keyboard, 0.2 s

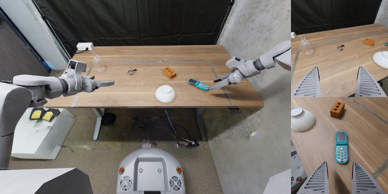R 449 587 534, -39 88 28, 58 0 81, 76. L -244 466 466, 28 62 73, 94 -1 -35, 119. Base. Head 0 53. Camera 658, -1 80 60, 100 1 0

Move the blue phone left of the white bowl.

R> d1 f1 w1 z2
